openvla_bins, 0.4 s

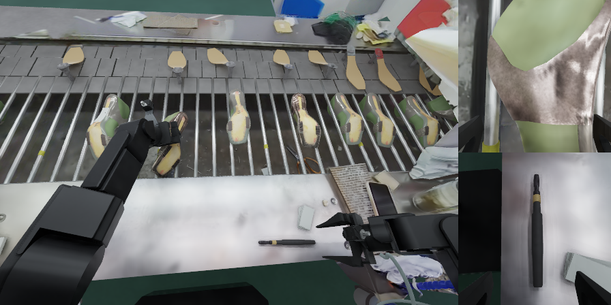R 236 220 504, -74 34 58, -1 -87 50, 65. L -208 -49 687, 17 2 99, 97 -21 -16, 87. Camera 598, 7 -47 -88

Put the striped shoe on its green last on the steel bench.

128 128 128 128 128 128 166 129 128 128 128 127 130 81
